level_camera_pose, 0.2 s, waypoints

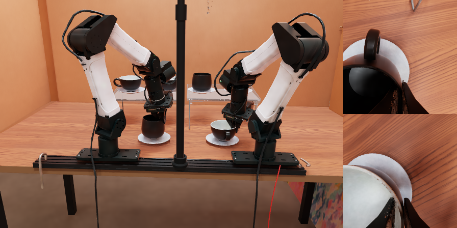R 249 378 991, 5 95 31, 83 13 -54, 8. L -31 355 1022, 21 95 24, 95 -13 -29, 7. Camera 443, 0 31 95, 100 0 0
R562594498505595531583513446008 L492589505521595524595487471007

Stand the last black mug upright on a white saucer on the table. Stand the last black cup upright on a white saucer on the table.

R562595498505595531583513447000 L492589506521595524595486472000
